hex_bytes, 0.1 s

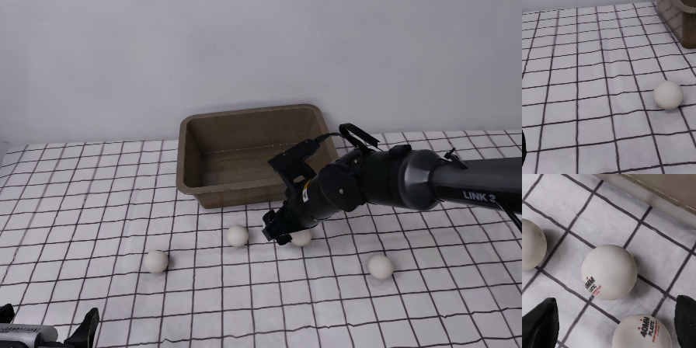R 25 492 355, -31 88 36, 78 2 62, 64. L -276 417 164, 1 40 92, 100 7 -4, 100. Camera 551, -3 73 69, 100 4 0

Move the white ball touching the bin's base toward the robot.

8058008098008008005D1800800800800800800000
